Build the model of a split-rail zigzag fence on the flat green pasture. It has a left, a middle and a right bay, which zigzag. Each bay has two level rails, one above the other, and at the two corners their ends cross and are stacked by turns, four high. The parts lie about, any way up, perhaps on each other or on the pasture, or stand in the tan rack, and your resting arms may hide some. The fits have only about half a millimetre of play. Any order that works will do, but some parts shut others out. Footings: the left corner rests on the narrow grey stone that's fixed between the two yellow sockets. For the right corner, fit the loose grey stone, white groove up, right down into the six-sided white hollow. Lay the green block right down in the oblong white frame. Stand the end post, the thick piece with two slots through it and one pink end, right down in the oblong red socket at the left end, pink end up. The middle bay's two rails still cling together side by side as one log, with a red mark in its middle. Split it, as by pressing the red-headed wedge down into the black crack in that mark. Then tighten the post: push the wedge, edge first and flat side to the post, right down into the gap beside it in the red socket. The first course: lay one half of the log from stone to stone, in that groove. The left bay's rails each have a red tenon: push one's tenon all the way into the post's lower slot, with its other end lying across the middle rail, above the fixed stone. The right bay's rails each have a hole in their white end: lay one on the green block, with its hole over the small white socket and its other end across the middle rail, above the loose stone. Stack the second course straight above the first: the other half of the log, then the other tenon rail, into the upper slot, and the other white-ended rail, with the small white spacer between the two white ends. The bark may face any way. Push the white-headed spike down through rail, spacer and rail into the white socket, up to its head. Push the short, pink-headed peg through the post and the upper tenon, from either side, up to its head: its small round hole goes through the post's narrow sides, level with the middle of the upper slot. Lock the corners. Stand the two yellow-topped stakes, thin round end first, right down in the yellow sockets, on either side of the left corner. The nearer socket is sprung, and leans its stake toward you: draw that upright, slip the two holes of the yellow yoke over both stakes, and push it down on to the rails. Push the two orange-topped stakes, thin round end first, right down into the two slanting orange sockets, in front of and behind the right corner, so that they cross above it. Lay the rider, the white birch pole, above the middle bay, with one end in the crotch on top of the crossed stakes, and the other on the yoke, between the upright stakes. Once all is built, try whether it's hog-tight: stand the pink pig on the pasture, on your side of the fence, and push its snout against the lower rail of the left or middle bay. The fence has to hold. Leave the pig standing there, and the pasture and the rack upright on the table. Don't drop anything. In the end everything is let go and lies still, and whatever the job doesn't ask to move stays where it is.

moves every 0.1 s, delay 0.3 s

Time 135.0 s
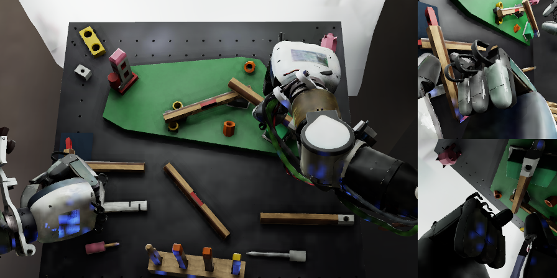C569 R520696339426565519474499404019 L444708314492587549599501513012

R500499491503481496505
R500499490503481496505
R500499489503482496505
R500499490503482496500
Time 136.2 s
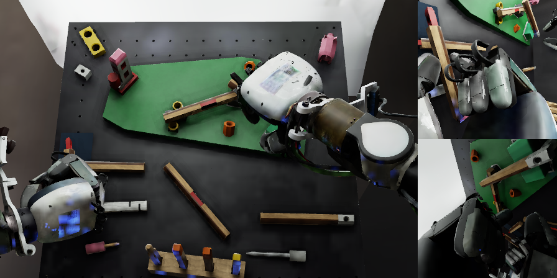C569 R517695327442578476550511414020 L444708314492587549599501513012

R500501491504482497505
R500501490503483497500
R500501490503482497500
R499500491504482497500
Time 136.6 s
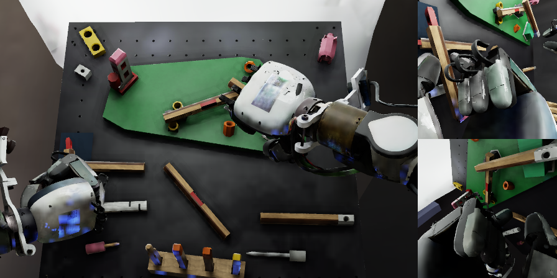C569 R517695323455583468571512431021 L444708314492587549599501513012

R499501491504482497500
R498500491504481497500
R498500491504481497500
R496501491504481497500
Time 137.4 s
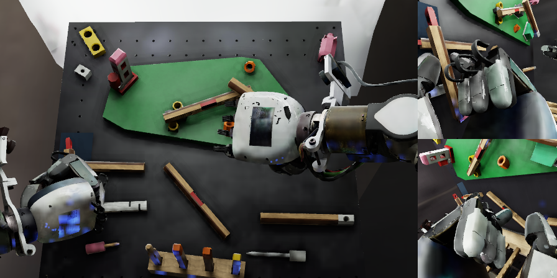C569 R517696315481590462596509475021 L444709315491588547599503515012

R497500495502488499500 L526490527500490501492
R498501495502487498500 L531493529500489501492
R498500497501492499500 L525495518500495500492
R497500497501492500500 L526497518501495499492
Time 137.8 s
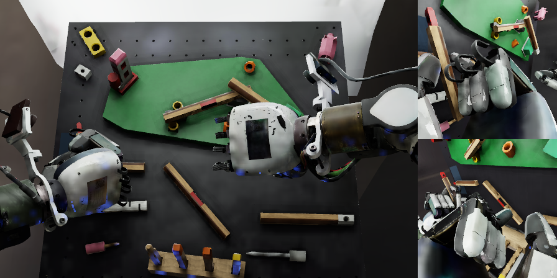C569 R517696313489592462599508490021 L450704320483591539597508525012

R498500496502489499500 L525499523500491500492
R498501495501487498500 L529499529500488500492
R497500497501492499500 L525499519501495500492
R497500497501489499500 L520501510501496501492
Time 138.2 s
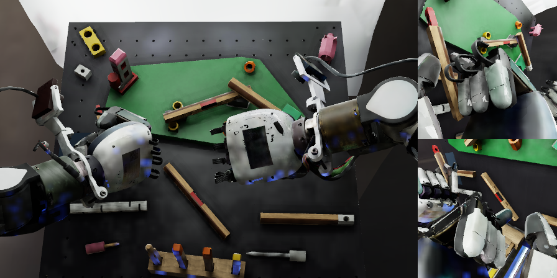C569 R516697311497593463600506505021 L460703329477591535592509538012

R497501495502484499500 L512501508501494503492
R497501494502481499500 L515503514501489501492
R496500494501483498500 L521504518501488499492
R497500496500488498500 L522503517502492500492
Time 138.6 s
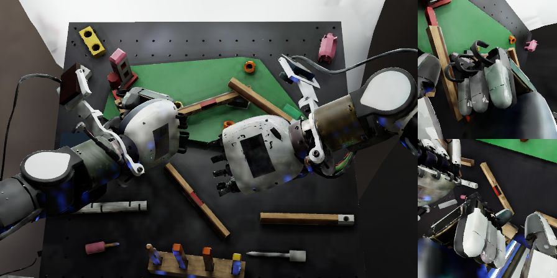C569 R516697309504594466598504521021 L467702335473590534588509548012

R496500497500488499500 L520505513502492499492
R497501497501488499500 L515506512503491499492
R497501498501490499500 L512505511503491500492
R497500498500492499500 L511505508502493500492
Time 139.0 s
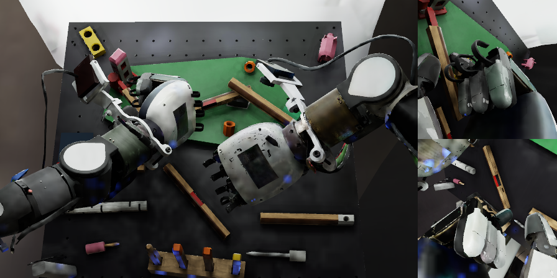C569 R516697307512594468592501539021 L471703340468590531580508559012

R498500499500495500500 L509503504501497500492
R498500500500494500500 L506503504502496500492
R499500499500493499500 L504504506503494500492
R498500499500492499500 L503506507503493500492
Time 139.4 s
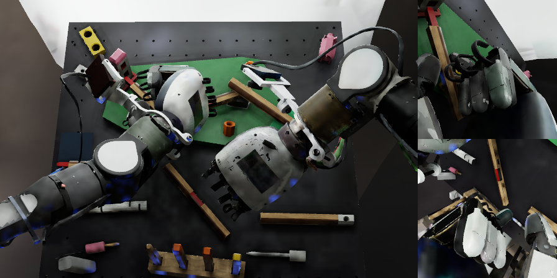C569 R516697306517594471586500551021 L475705344466589529572505569012

R497500498500491499500 L505507505503492500492
R497500499500492499500 L505507503502494500492
R497500499500496499500 L504506501
R498500500 L502504500
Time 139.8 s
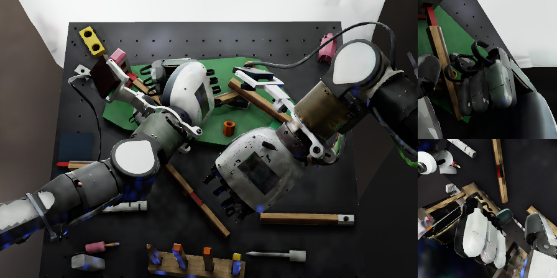C569 R516697306520594473581499558021 L476705347465589530567501574012

L500503500
L499502500
L500502500
L500502500
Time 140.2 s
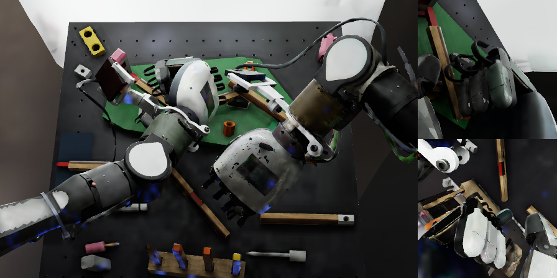C569 R515697306523594475577498563021 L478706347464588530563500578012

hold
hold
hold
hold
hold
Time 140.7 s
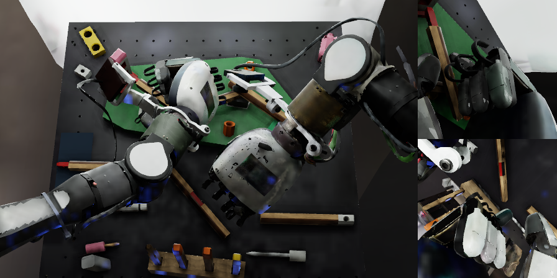C569 R515697306523594475577498564021 L478706347463588530563500578012

L497501501
L494501503
L492501504
L492500505
L491499505
L490499506
L493499504
L495500502
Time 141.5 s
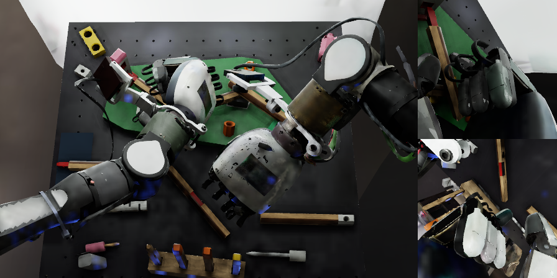C569 R515697306523594475577498564021 L476707349464588529563500578012

L495500502
L495499502
L496499502
L495499502
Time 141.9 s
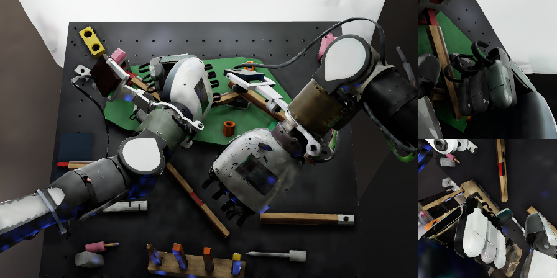C569 R515697306523594475577498564021 L476707349464588529563500577012

L496499501
L496499501
L497499501
L497500501
L498500500
hold
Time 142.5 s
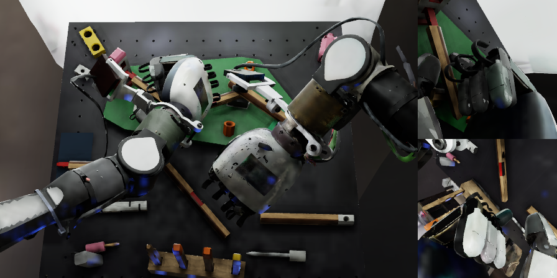C569 R515697306523594475577498564021 L475707349464589529564500577012

L502500499
L502500499
L502500499
hold
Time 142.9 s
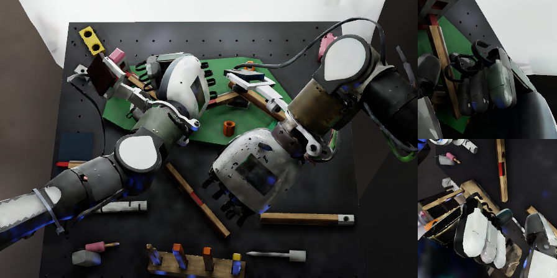C569 R515697306523594475577498564021 L474707350464588529563500578012

hold
L501499501499500499493
L501498502498501498493
L499498503498501498493
L496499505
L496500504
L496500504
L495500505
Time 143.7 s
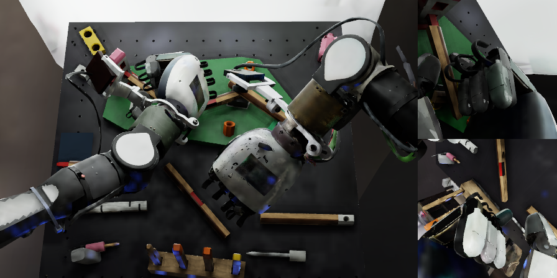C569 R515697306523594475577498564021 L474707350465589528563501577012

L496500504
L498500503
hold
hold
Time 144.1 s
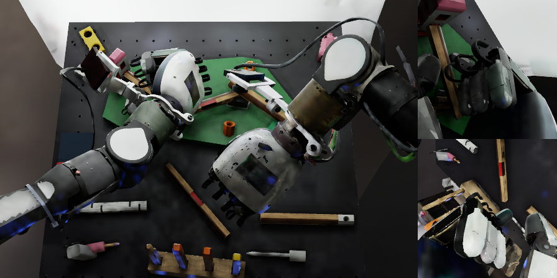C569 R515697306523594475577498564021 L472707351465589528563501577012

hold
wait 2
L501501500500499501493
L503502499501497502493
L504502499
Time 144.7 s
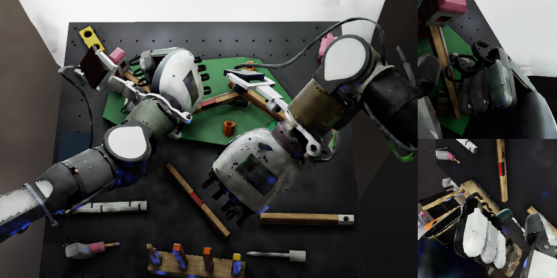C569 R515697306523594475577498564021 L472707352465590528564501577012

L504502498
L503501498500500500518
L502501499500501500518
L502501499500501500513
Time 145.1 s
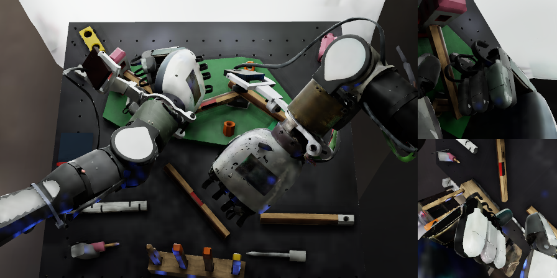C569 R515697306523594475577498564021 L472707352463589528561501579012

L502501498499500500507
L502501498499500500505
L502500499500501500505
hold
